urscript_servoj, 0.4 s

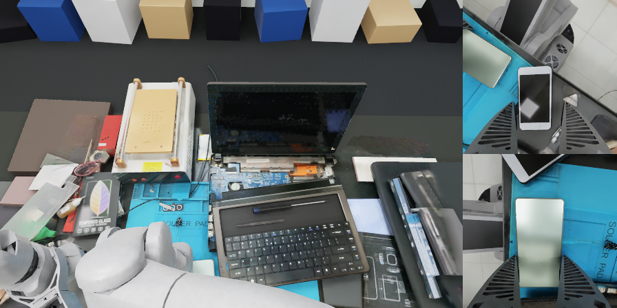R joints 13 -8 -115 -88 50 -64 44, 467 -8 21, 0 -8 -100, 99 10 0, 82. L joints -22 55 126 -111 -2 1 -66, 457 204 52, 0 -1 -100, -61 79 -1, 89. Camera 393 -108 752, 48 1 -88, 1 -100 0
servoj([0.2184, -0.1434, -2.0012, -1.5336, 0.8646, -1.1104, 0.7709]) # right
rq_move(81) # right
servoj([-0.3870, 0.9518, 2.1958, -1.9375, -0.0286, 0.0172, -1.1464]) # left
rq_move(66) # left

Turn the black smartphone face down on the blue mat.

servoj([0.2320, -0.1194, -2.0334, -1.5107, 0.9029, -1.0795, 0.7515]) # right
rq_move(51) # right
servoj([-0.4386, 0.9222, 2.2617, -1.9279, -0.0622, 0.0086, -1.1084]) # left
rq_move(67) # left
